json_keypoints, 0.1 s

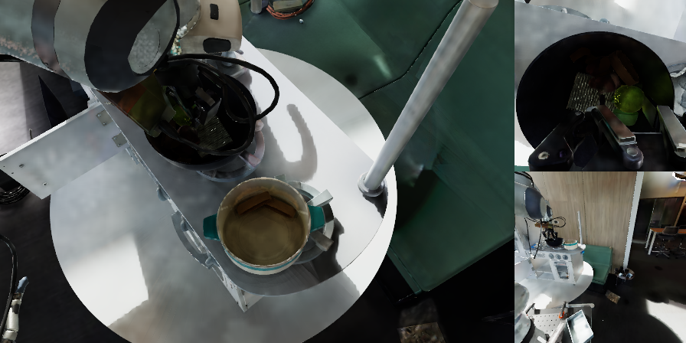R 686 142 312, 3 10 -99, 1 100 10, 51. Camera 487 -178 805, 34 30 -89, 64 -77 -1
{"arm": {"points": [682.2, 130.4, 431.5, 685.4, 106.4, 308.7, 686.3, 177.2, 315.5]}}

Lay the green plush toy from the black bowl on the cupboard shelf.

{"arm": {"points": [688.4, 133.7, 420.0, 692.7, 115.1, 296.3, 693.1, 185.5, 306.2]}}
